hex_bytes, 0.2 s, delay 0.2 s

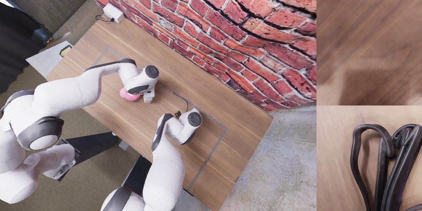R 161 881 17, -2 100 -2, 80 3 59, 60. L -97 849 230, -24 97 -4, 17 0 -98, 77. Camera 899, 0 99 14, 100 0 0

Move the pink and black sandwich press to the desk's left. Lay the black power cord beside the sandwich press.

8068008048008008003AC7E67FC838800800800007
